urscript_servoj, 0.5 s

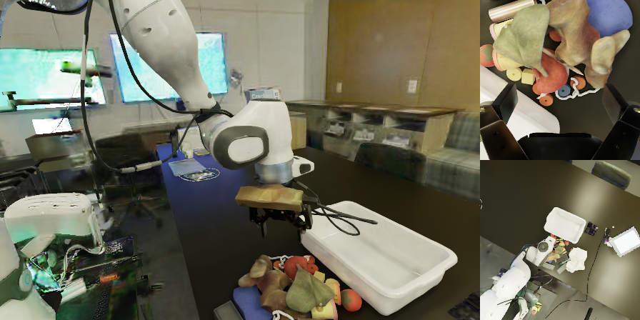R joints 8 23 -8 -129 6 158 -49, 561 -11 179, 9 -1 -100, -69 72 -7, 88. Camera 290 -446 557, 35 88 -31, 92 -38 -6
servoj([0.1370, 0.4101, -0.1403, -2.2566, 0.1087, 2.7537, -0.8517])
rq_move(0)

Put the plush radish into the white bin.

servoj([0.0866, 0.6328, -0.0768, -2.0613, 0.1194, 2.8050, -0.9405])
